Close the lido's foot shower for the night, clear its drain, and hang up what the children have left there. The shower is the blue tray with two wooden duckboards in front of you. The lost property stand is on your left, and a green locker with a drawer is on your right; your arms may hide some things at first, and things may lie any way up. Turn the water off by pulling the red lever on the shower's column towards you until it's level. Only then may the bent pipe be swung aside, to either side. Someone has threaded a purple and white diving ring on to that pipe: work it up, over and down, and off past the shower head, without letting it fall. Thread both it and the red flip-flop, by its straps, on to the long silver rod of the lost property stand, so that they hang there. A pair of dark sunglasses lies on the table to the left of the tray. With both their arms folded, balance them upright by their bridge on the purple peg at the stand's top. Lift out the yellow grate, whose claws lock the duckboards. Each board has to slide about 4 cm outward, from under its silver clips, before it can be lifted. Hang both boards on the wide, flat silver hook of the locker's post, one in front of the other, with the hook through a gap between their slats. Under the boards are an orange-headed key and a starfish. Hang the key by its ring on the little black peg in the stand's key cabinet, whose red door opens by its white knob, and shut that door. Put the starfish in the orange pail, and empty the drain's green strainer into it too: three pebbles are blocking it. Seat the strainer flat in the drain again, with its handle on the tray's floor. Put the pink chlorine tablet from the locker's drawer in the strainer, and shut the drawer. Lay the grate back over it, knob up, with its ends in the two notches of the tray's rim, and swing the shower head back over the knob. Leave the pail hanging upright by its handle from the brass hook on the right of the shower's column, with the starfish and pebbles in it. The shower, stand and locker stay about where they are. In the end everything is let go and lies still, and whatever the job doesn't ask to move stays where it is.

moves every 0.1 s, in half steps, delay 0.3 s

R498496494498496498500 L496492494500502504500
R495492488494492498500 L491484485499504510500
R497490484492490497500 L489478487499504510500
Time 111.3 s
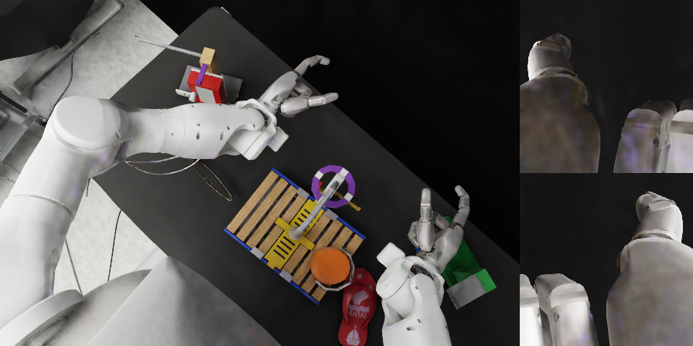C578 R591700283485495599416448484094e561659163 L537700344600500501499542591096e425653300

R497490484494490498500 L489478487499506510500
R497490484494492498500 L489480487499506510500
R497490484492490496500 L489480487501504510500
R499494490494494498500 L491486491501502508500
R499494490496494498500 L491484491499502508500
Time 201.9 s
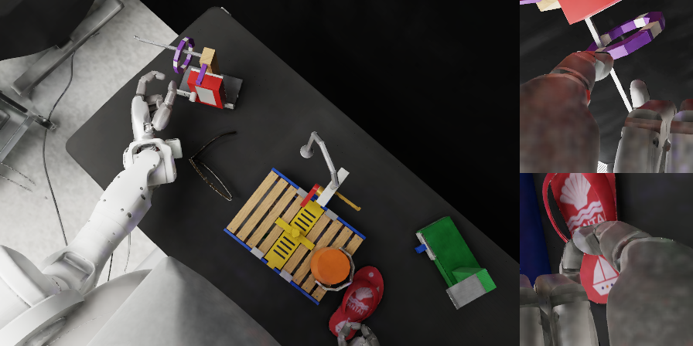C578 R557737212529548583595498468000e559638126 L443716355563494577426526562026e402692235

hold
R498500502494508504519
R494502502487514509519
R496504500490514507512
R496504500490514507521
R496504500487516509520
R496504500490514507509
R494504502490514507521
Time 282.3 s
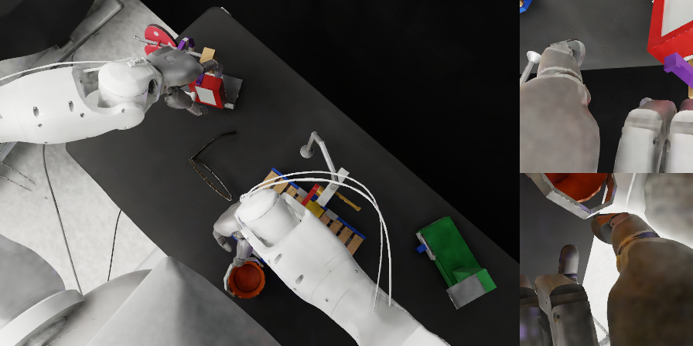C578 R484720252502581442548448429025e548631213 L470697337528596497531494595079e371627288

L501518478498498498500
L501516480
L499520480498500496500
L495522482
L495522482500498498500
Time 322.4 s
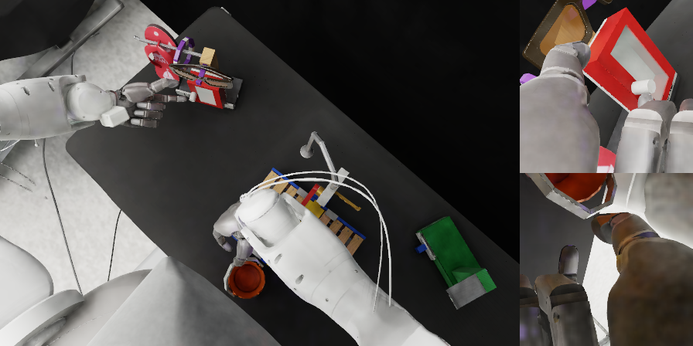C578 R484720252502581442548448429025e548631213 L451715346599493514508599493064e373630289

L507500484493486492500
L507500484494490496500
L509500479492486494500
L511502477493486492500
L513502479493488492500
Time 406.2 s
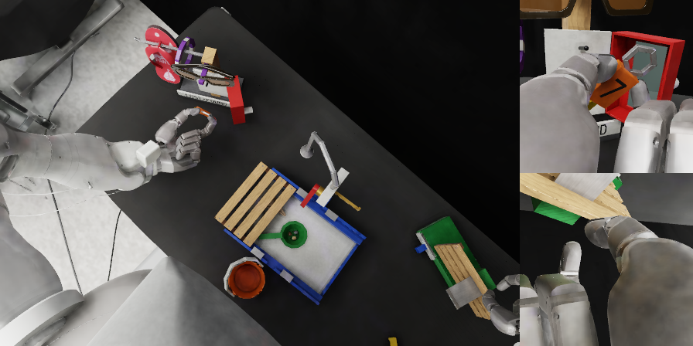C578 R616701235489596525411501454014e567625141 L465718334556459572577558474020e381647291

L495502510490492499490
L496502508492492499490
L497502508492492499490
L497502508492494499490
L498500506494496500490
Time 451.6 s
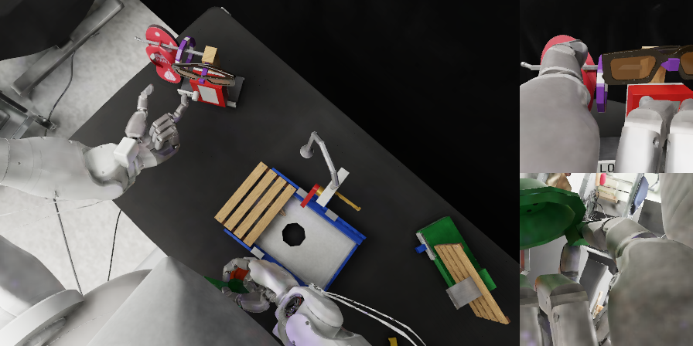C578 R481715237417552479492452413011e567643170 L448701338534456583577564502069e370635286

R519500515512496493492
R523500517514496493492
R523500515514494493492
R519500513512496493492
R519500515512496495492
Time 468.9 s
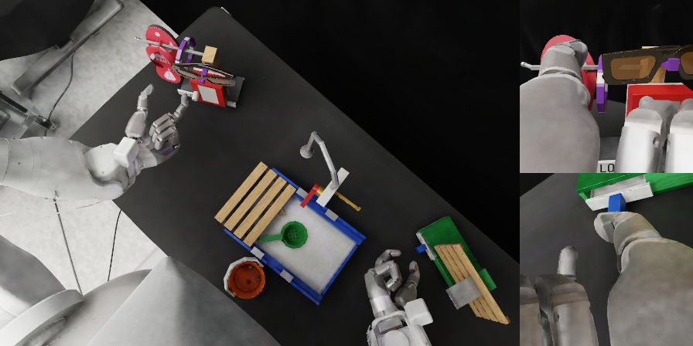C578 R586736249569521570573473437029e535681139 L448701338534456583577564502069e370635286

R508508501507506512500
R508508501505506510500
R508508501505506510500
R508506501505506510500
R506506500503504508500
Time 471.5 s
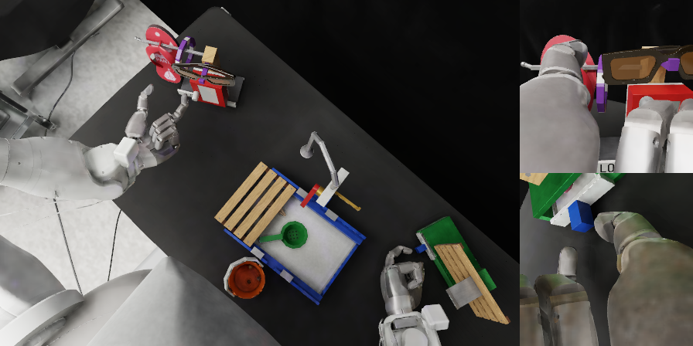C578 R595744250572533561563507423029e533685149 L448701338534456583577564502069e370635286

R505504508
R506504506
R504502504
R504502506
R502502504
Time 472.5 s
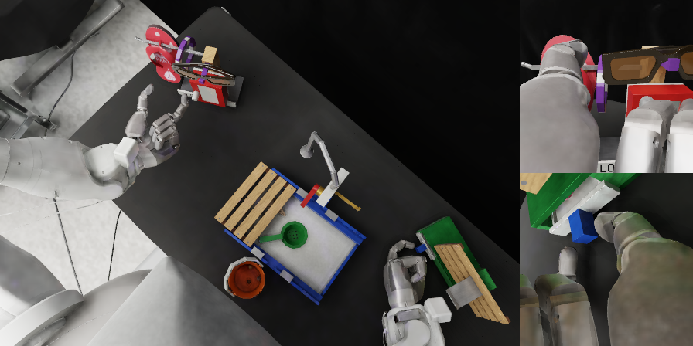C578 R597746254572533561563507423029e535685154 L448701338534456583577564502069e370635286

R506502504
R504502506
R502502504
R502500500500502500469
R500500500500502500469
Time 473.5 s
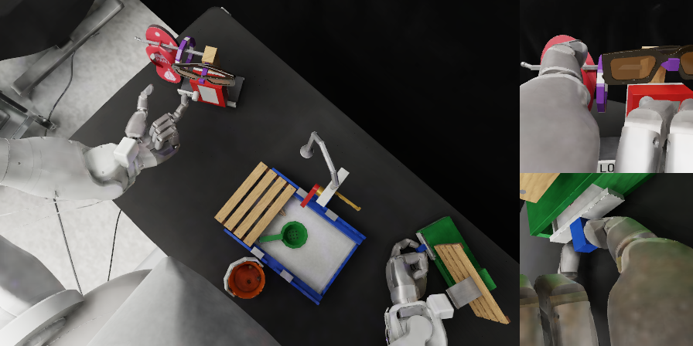C578 R599746255572533561562506422014e537684156 L448701338534456583577564502069e370635286

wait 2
R490502493
R481502489
R486500493
R486500493
R483500491
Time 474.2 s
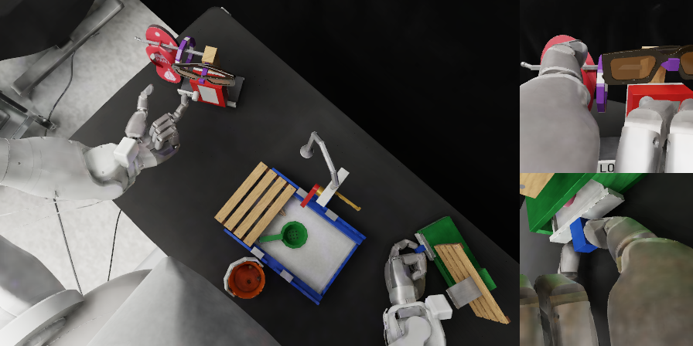C578 R597746254572533561562507422014e536685154 L448701338534456583577564502069e370635286

R483502489
R485502491
R488500493
R488500493
R488500493
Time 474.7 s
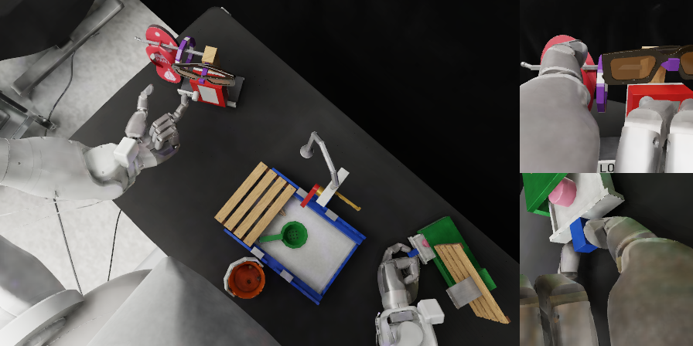C578 R593746252572533561562507422014e534685150 L448701338534456583577564502069e370635286

R488502493
R490502495
R490500495
R492500496
R492500496
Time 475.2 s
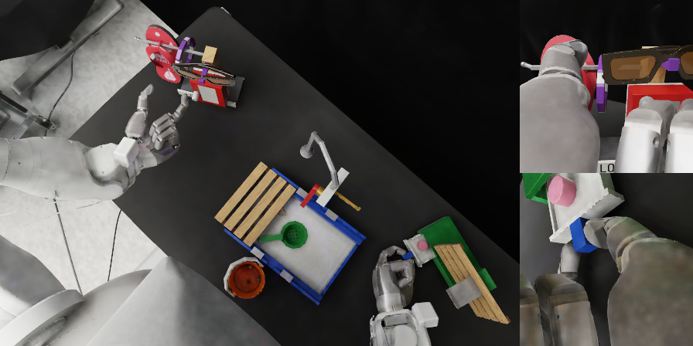C578 R590746251572533561562507422014e533686147 L448701338534456583577564502070e370635286

R492500496
R492502496
R496500498
R496500498
R494500498
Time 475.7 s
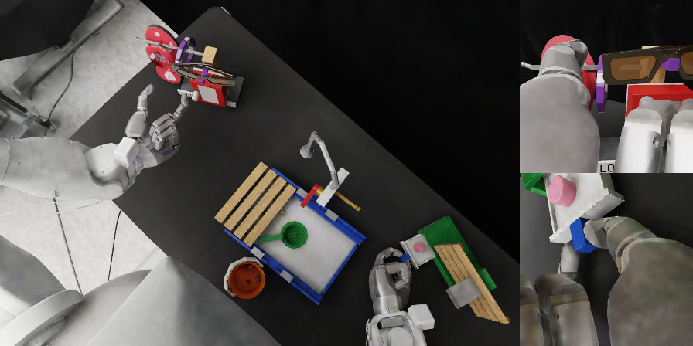C578 R588746249572533561562507422014e532686145 L448701338534456583577564502070e370635286

R494500496
R492500496
R492500497
R494502498
R494500496
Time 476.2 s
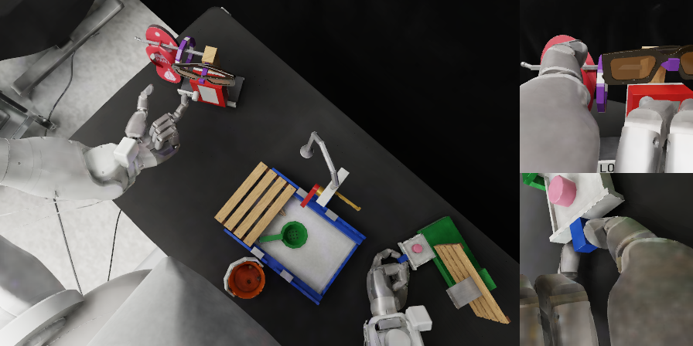C578 R586746249572533561562506422014e531686144 L448701338534456583577564502070e370635286

R494500498
hold
hold
hold
R500498498500500500514
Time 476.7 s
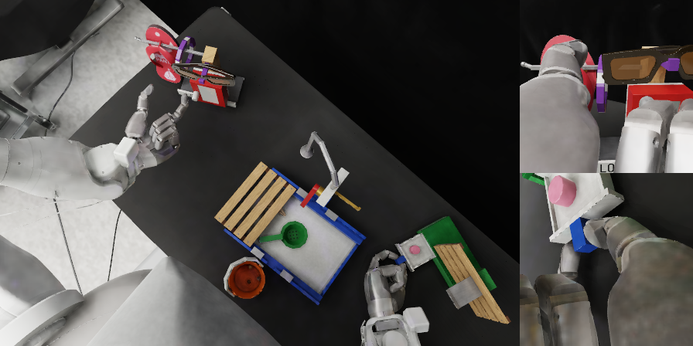C578 R585746248572533561562507422014e530686143 L448701338534456583577564502070e370635286

R500496498500500500506
R502496498500500500518
R502496498500500500514
R500496500500500500507
hold
R494490496
R489482491
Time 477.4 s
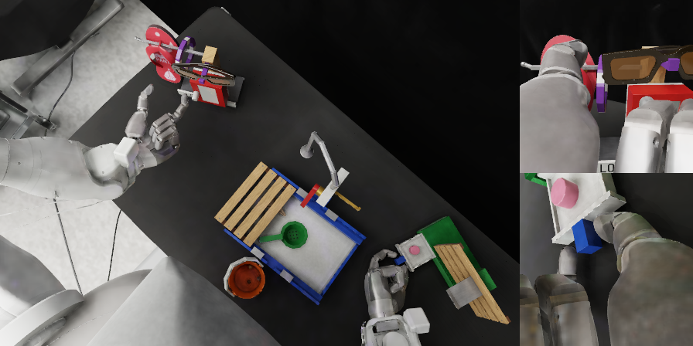C578 R585745248572533561563506422029e530685142 L448701338534456583577564502070e370635286

R491484491
R496480494
R500474496
R500474498
R500482498
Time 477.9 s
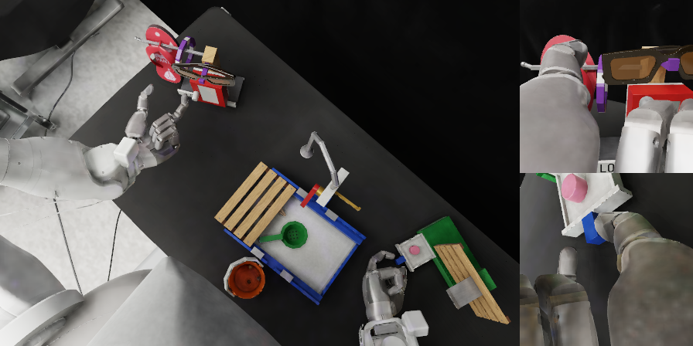C578 R583741247572533561563506422029e529685139 L448701338534456583577564502070e370635286

R500492498
hold
hold
hold
R496498496503508486500
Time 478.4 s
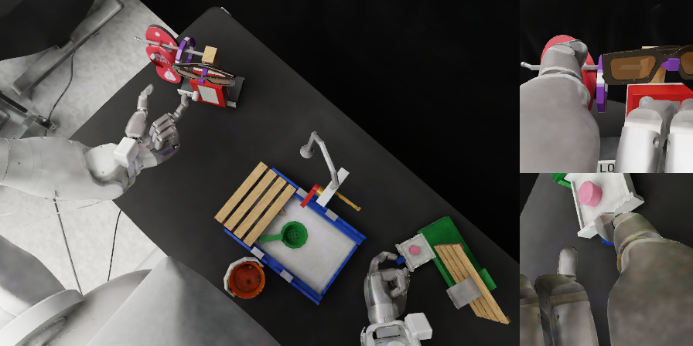C578 R582737246572533561563506422029e529684136 L448701338534456583577564502070e370635286

R488494493506516474500
R486498495508516472500
R492502497508516472500
R500504506502518494500
R505504512499518516500
R509498513496518524500
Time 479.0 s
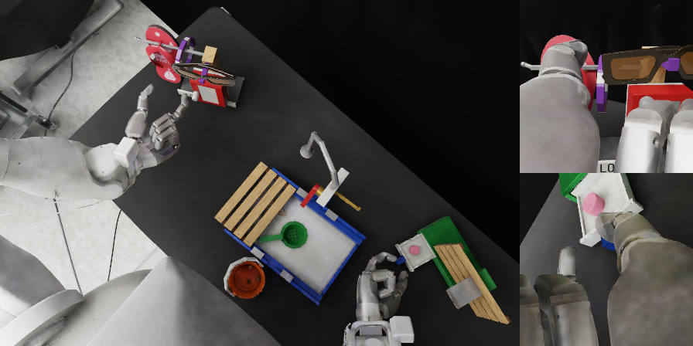C578 R581737245584513552553498415029e524686136 L448701338534456583577564502070e370635286

R509498513494520528500
R509498515494520528500
R509496513494518526500
R506496506495510516500
R506498506497510514500
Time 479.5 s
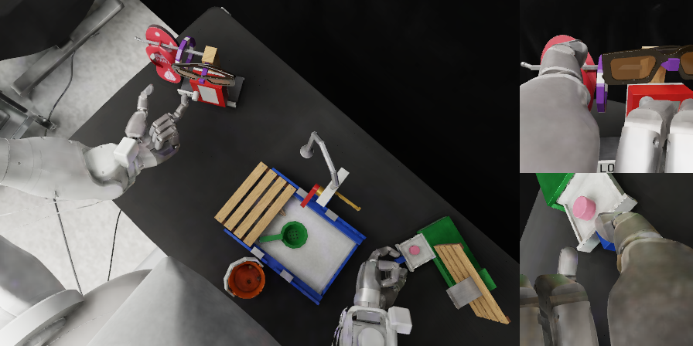C578 R583737248587534535536503407029e520690141 L448701338534456583577564502070e370635286

R507500508495514520500
R505498508495512518500
R505496508497510516500
R506498506497510516500
R506496506497510514500
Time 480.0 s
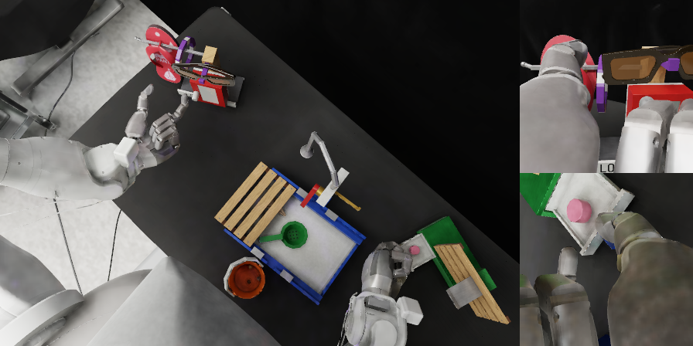C578 R585737250583550523524504403029e519692147 L448701338534456583577564502070e370635286

R506498506497508512500
R506498506497508512500e523494510
R506498506497510514500e530492508
R508498504495510512500
R506498506497510512500
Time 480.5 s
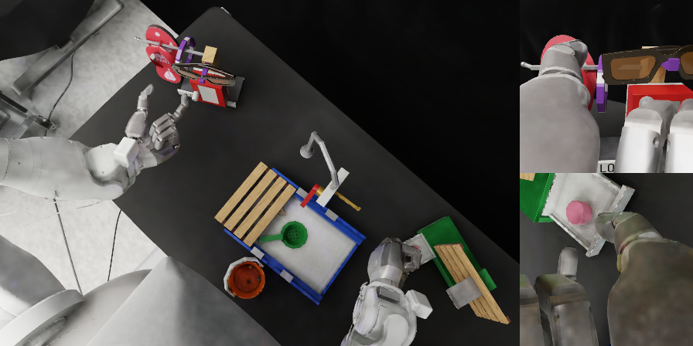C578 R586737251577562514515504401029e520692153 L448701338534456583577564502070e370635286

R504498504499506508500
R504498504497506508500e526490504
R504498504495508514500e530488508
R508496504497508514500
R506498506497510514500
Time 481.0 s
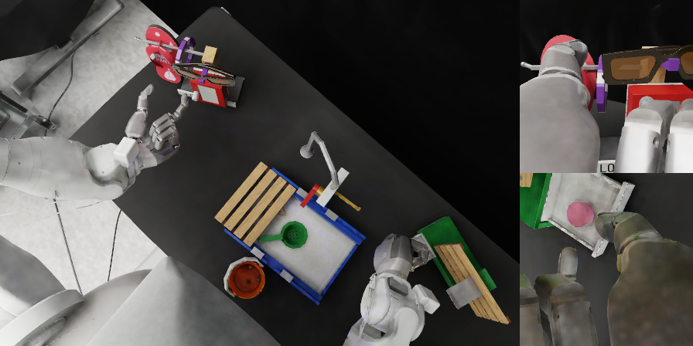C578 R587737253571570506506502400029e524691156 L448701338534456583577564502070e370635286

R504498504497506508500
R502498504
Re508496495
Re508496495
hold
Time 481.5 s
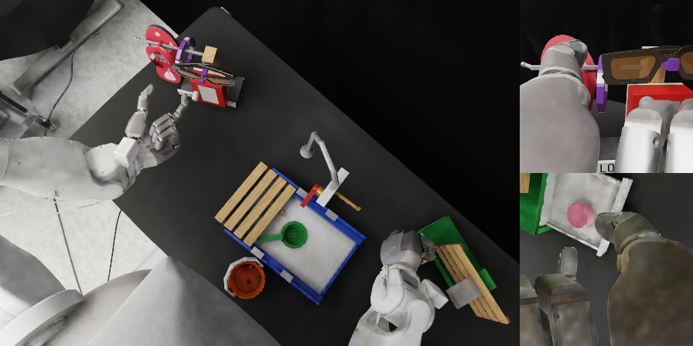C578 R589736253564576500500499400029e527690159 L448701338534456583577564502070e370635286

hold
hold
hold
R506506500
R510510503
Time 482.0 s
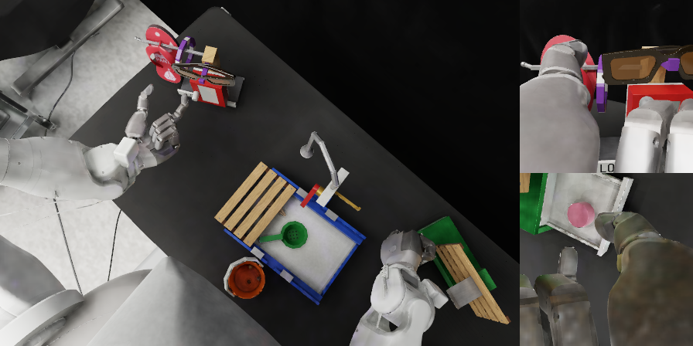C578 R589736253564576500500499400029e528689159 L448701338534456583577564502070e370635286

R510510505
R510510505
R510508505
R508506504
R506506504
R506506504
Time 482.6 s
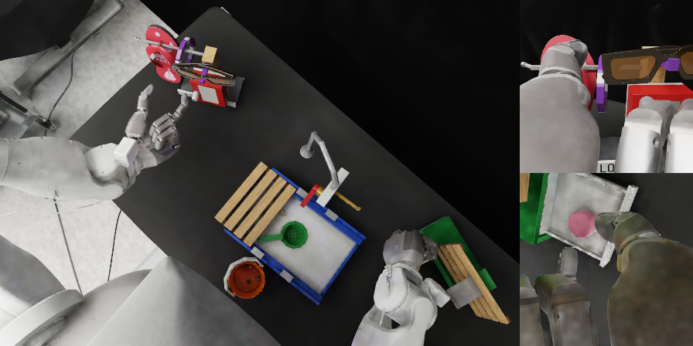C578 R592739254564576500500499400029e529689161 L448701338534456583577564502070e370635286

R504504504
R504502502
R504504500
R504506500
R504504502
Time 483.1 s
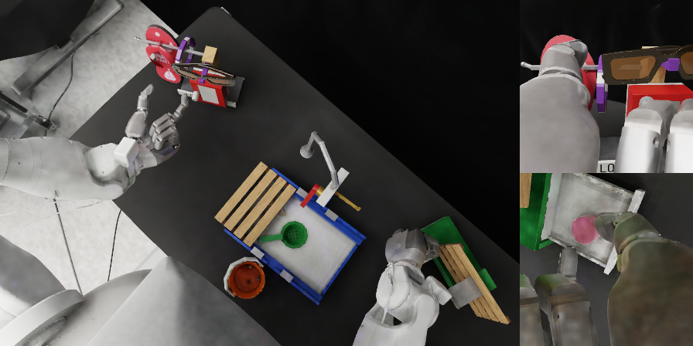C578 R593741255564576500500499400029e530689162 L448701338534456583577564502070e370635286

R506504502
R506506500
R504504500
R502502502
R500504502500500498492
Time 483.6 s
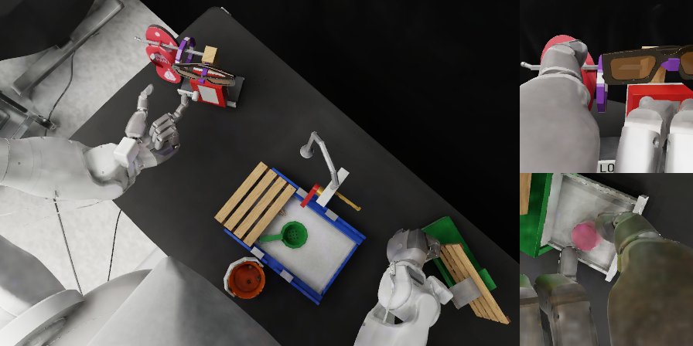C578 R594742254564576500500499400029e530689163 L448701338534456583577564502070e370635286

R500506502500500498492
R500508500
R500504500
R498502500500500502477
R498502500500500502477
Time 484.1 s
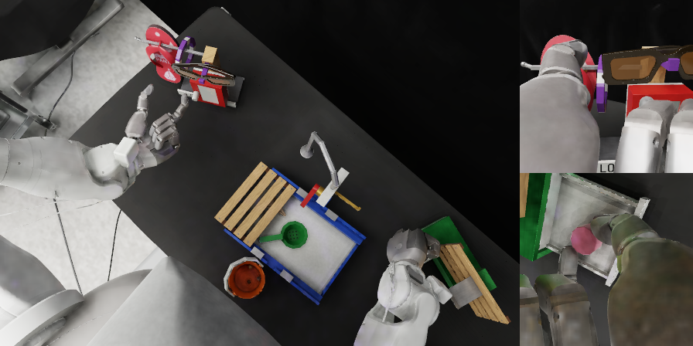C578 R595743255565576500500500400024e530689163 L448701338534456583577564502070e370635286

R498502500500500500484
R498502500500500500484
R500502500500500500484
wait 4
R496488498498498498490
R494478498498498494490
R496474498499500492490
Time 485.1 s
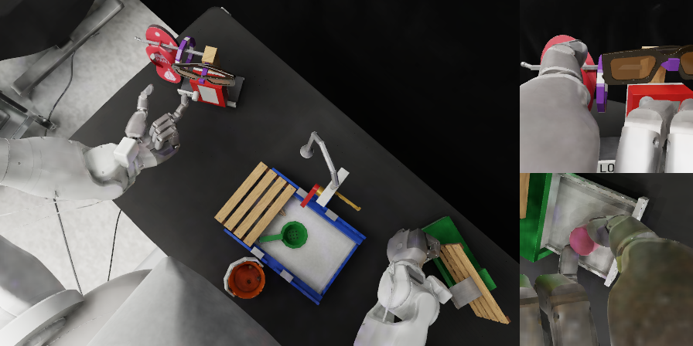C578 R595743255565576500500500400019e530689163 L448701338534456583577564502070e370635286

R492476496499500486490
R488476493497498480490
R486478493495496478490
R494486496499498486490
R492486496499498486490e513492479
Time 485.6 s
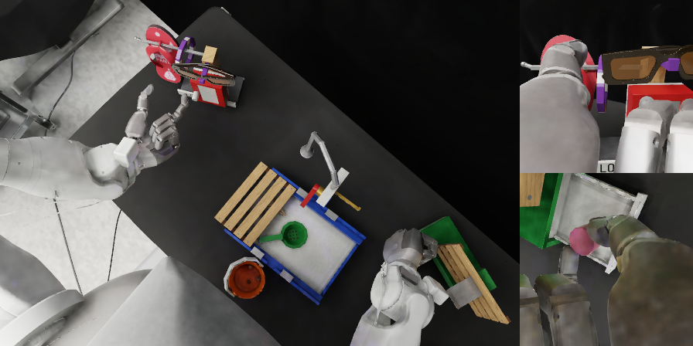C578 R592737254573569500502497400019e530689159 L448701338534456583577564502070e370635286

R488480493497498480490e518488473
R489478491497498478490
R492484494497498484490
R490484495497498484490
R488478495497496478490
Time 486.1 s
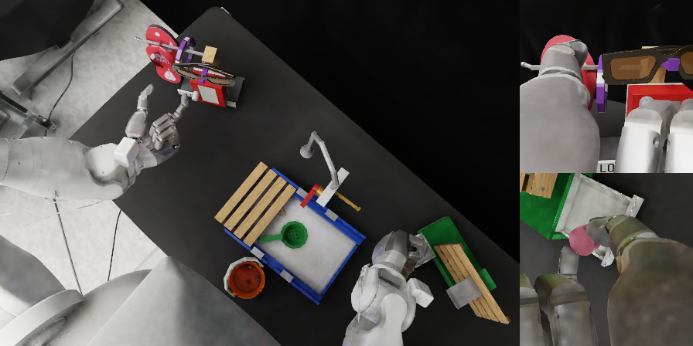C578 R589733252584555500504494400019e531688154 L448701338534456583577564502070e370635286

R486478493497496478490e515488481
R490486493499498484490e519488487
R492484496499498484490
R488478495497498478490
R486478493498496476490
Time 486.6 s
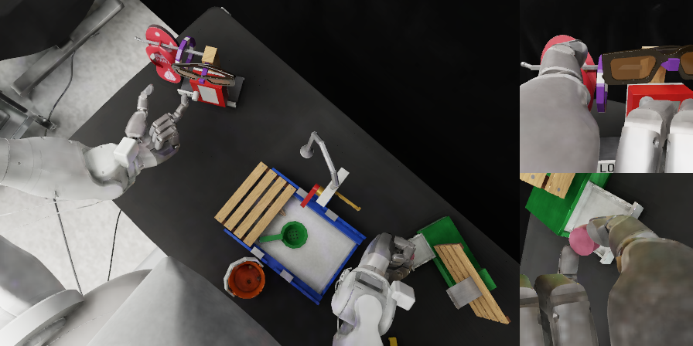C578 R585729251591540501505491401019e532687150 L448701338534456583577564502070e370635286

R492484496499498486490
R490484495497498484490
R486480495498496476490
R484480493498496476490e513490491
R484478493498494476490e515488491
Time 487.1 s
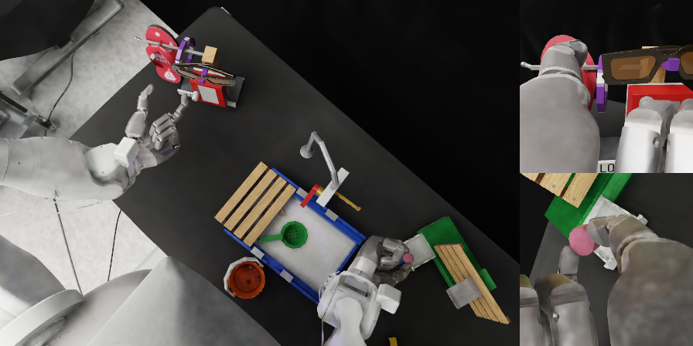C578 R582724250597523503506487401019e533686147 L448701338534456583577564502070e370635286

R486476495498494474490
R486480495498496476490
R484480495498494474490
R484480495498492472490
R488484495497494478490
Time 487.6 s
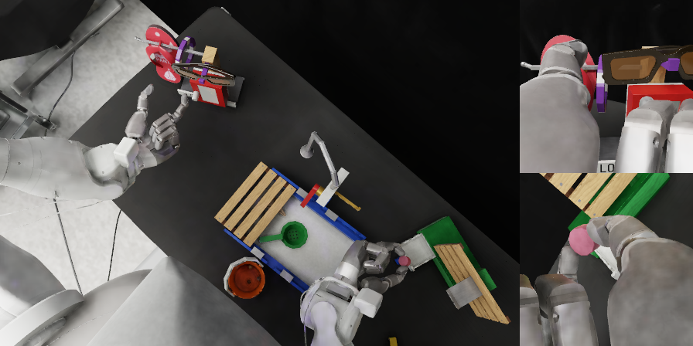C578 R578719248600500507507482402019e534684145 L448701338534456583577564502070e370635286

R486482495498494476490
R482480495498492472490
R488486495499494480490
R488484495497494478490
R482480497498490470490
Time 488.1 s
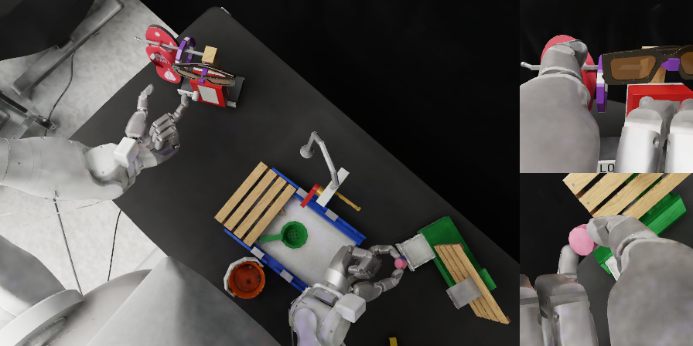C578 R573714247596476514509477403019e535683143 L448701338534456583577564502070e370635286

R488488497499494478490
R488486497497492478490
R482480497498488470490
R490488497499494480490e487506491
R488488497499494478490e483508491
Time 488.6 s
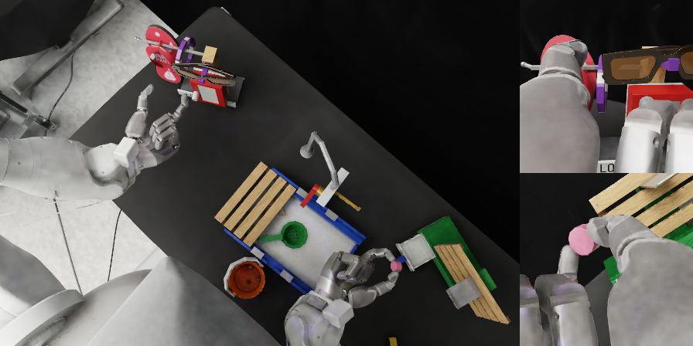C578 R569710246587456522510473404019e535683142 L448701338534456583577564502070e370635286

R478486497498488468490
R480484497496486466490
R480484497496486466490
R480484497498486464490
R482484497498486464490e493500490
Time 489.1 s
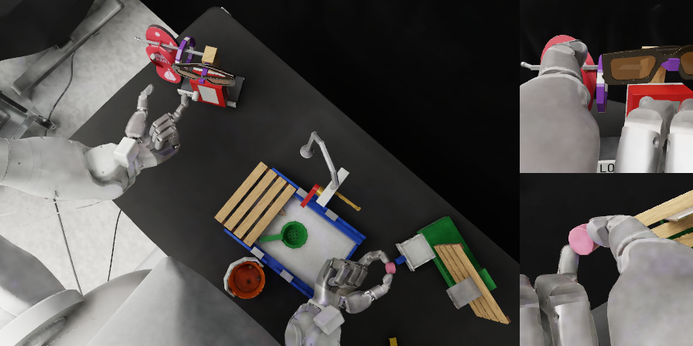C578 R565706245570435530511468406019e534683140 L448701338534456583577564502070e370635286

R482484497496486466490e491502487
R478490497496486466490
R480490499496486466490
R480488499496486466490
R480490497496484466490
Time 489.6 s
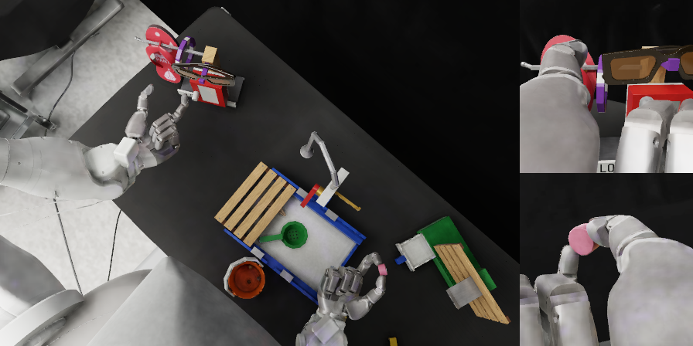C578 R560702244539417540511461409019e535681138 L448701338534456583577564502070e370635286

R480492499498484466490
R478494499498486466490e498500498
R478496499496486466490e496500496
R476498500496484466490
R478498501498484466490
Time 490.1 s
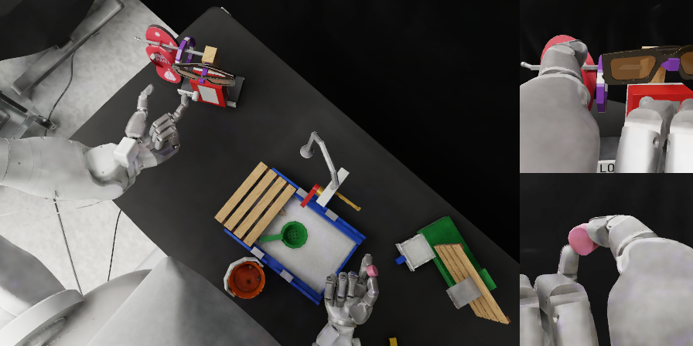C578 R554700243505411546509455411019e537680138 L448701338534456583577564502070e370635286

R478500501498484466490
R478502501496484466490
R478506501496484466490
R476508500496484466490
R488502501499492482490
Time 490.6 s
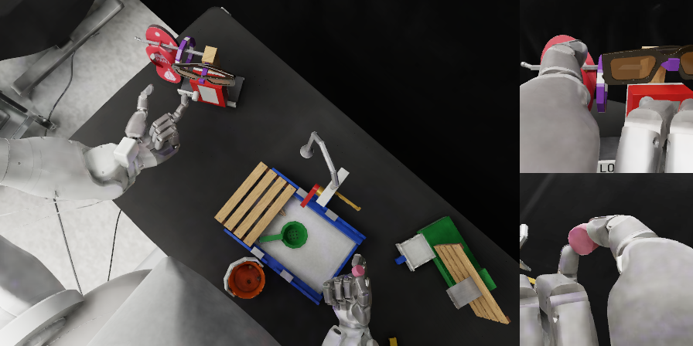C578 R547701243469417547507449414019e539679138 L448701338534456583577564502070e370635286

R490506501499492482490
R478512503498486474490
R486506503499490480490
R486508503499490478490
R480514505498486468490e501502508
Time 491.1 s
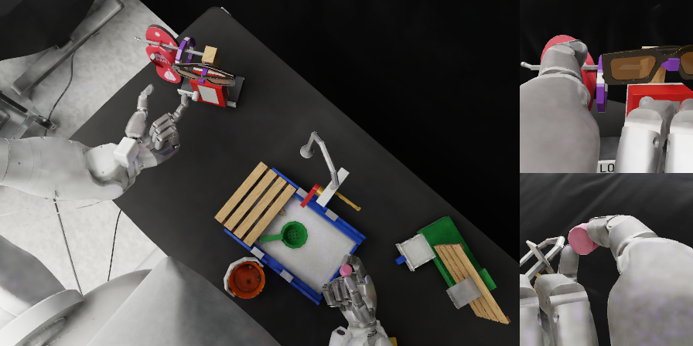C578 R542703243444429544504446416019e541678140 L448701338534456583577564502070e370635286

R480512507498486466490
R482512507500486466490
R485512509502488466490
R485512509502488466490
R492506505501494480490
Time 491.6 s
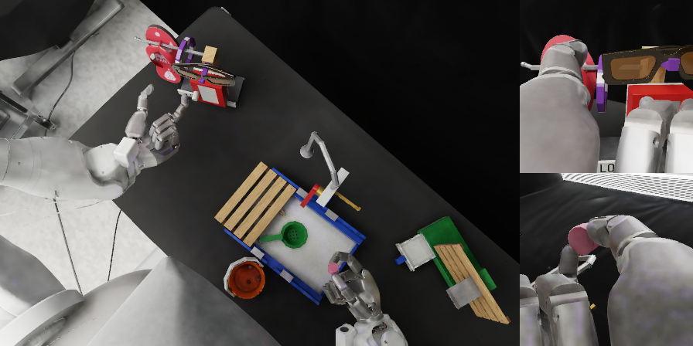C578 R537706245422448536498445417019e542677142 L448701338534456583577564502070e370635286

R496504506501494480490
R492510505502490472490
R494506506501494480490
R494506506501494480490
R494508506502492476490
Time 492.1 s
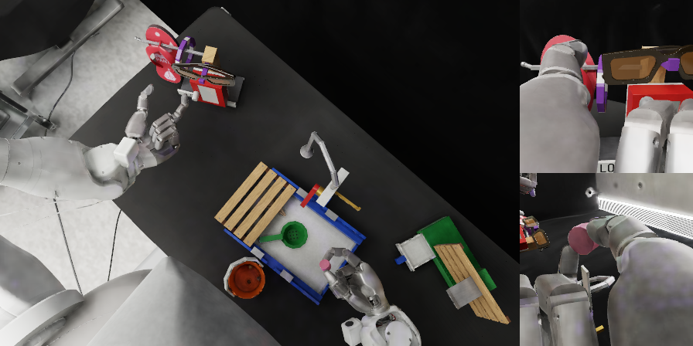C578 R534709246409469528492448415019e545676145 L448701338534456583577564502070e370635286

R496504508503492478490
R494506506503494478490
R494506506501494480490
R496506506501494482490
R498504506503496482490
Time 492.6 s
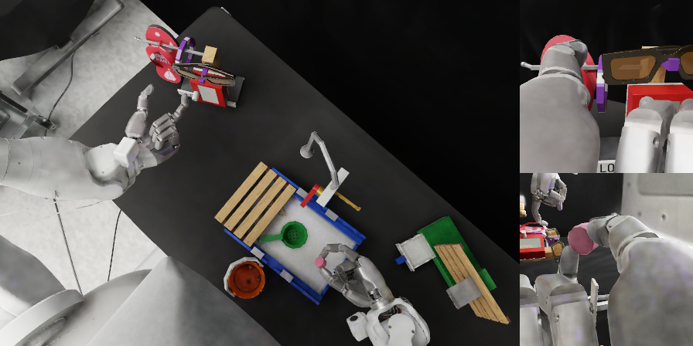C578 R532710248403487521487452413019e547675147 L448701338534456583577564502070e370635286

R500502502501498490490
R500502502501496490490e494506502
R496504504501496486490e496506504
R494504506501496486490
R498506506501496484490
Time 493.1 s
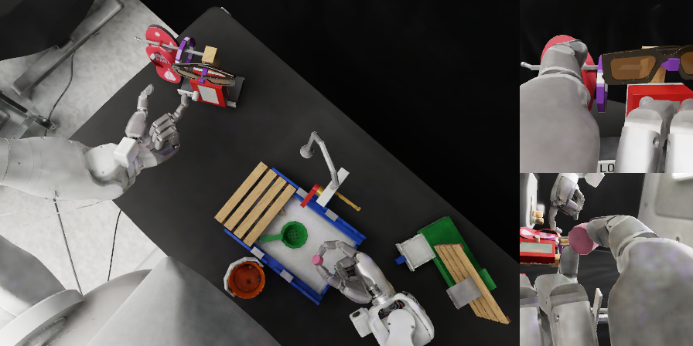C578 R531712249401500517485455412019e548674148 L448701338534456583577564502070e370635286

R500504504503496486490
R498504504503496486490
R498504506503496484490
R498506504501494482490
R498504504501494482490
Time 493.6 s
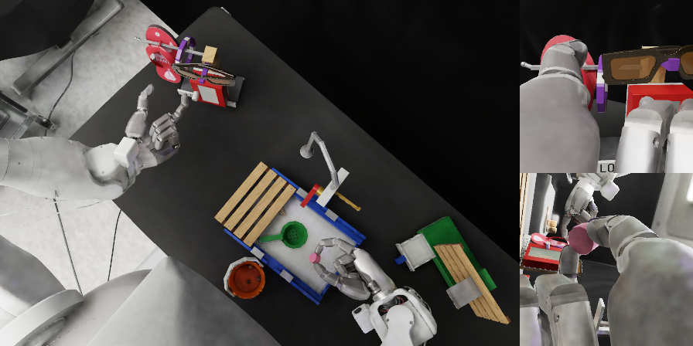C578 R529713250402512513483459411019e549674148 L448701338534456583577564502070e370634286

R500504504501498488490
hold
hold
hold
hold
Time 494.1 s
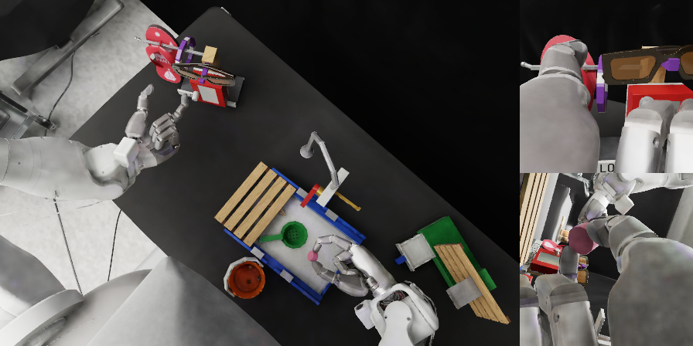C578 R529714251403523510481462409019e550672149 L448701338534456583577564502070e370634286

R498504506503494482490
R493508510506490468490
R493506512506490466490
R495508512506490464490
R495508512506490464490
R495508512506490464490
R495508512508488464490
